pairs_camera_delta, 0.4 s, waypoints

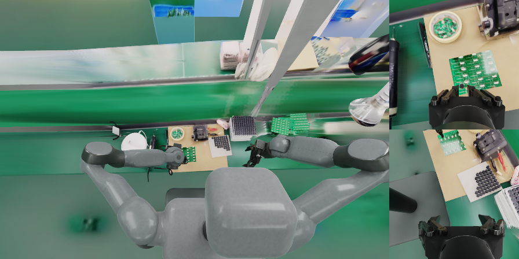R 276 159 1251, -33 30 90, 25 -89 39, 89. L -88 177 1366, 3 13 99, 99 13 -4, 21. Camera 1358, 0 -40 -92

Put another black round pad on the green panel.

R: position x=+0 y=+0 z=+0 rotation rx=+0.0 ry=+0.0 rz=+0.1 grip=+1 | L: position x=+132 y=-84 z=+11 rotation rx=+4.0 ry=+1.5 rz=+0.7 grip=-6
